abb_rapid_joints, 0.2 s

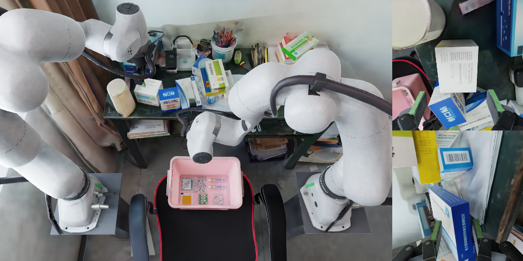R joints 62 36 8 -120 -106 121 -116, 371 49 42, 89 12 -43, -43 -6 -90, 50. L joints -34 1 5 -135 0 136 -103, 441 236 156, -1 1 -100, 97 -24 -1, 90. Camera -264 27 1083, 44 0 -90, 0 -100 -1
T_ROB_R: MoveAbsJ [62.0,35.7,7.8,-119.6,-106.4,121.1,-116.4], vmax, fine, tool0;
T_ROB_R: g_MoveTo 50.1;
T_ROB_L: MoveAbsJ [-33.9,1.4,5.3,-135.0,0.0,136.1,-102.5], vmax, fine, tool0;
T_ROB_L: g_MoveTo 89.7;

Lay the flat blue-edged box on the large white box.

T_ROB_R: MoveAbsJ [61.5,36.2,7.4,-118.8,-107.0,122.0,-116.5], vmax, fine, tool0;
T_ROB_L: g_MoveTo 90.8;
